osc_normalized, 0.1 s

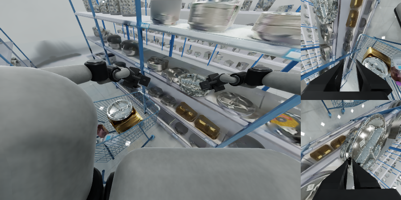R 548 -288 102, 50 19 -84, 79 29 53, 12. L 508 122 162, 48 -42 -77, -68 37 -63, 32. Base. Camera 65 61 481, 70 0 -71, 1 -100 0

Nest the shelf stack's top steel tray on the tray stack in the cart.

[-0.007, 0.013, 0.004, 0.004, -0.008, 0.008, 1.00, -0.003, -0.002, -0.008, 0.020, -0.006, -0.037, 0.29, 0.000, 0.000, 0.000]
